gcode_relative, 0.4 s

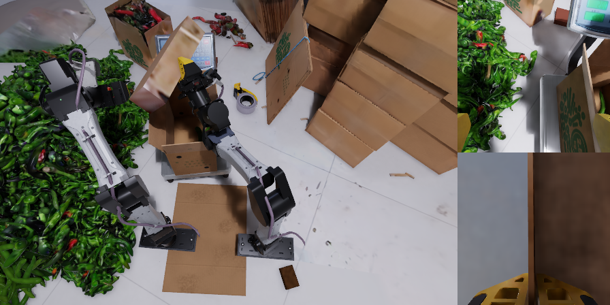R 405 128 583, 65 50 58, 16 65 -74, 3. L 366 374 471, 74 5 -68, 20 -97 15, 94. Camera -116 -36 1073, 46 2 -89, 8 -100 2

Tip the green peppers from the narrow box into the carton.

T1 G91 G1 X0.2 Y-0.2 Z-0.5 A-0.1 B0.2 C0.0 S0.2
